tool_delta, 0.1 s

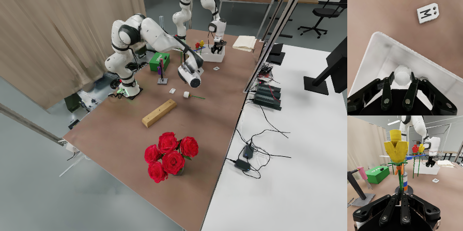R 119 676 996, 1 36 93, 100 0 -1, 6. L 472 823 1524, 2 100 3, -96 3 -29, 54. Camera 882, -4 80 60, 100 5 0

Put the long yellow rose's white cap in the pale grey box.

R501497503498499501494 L499506514496502500460
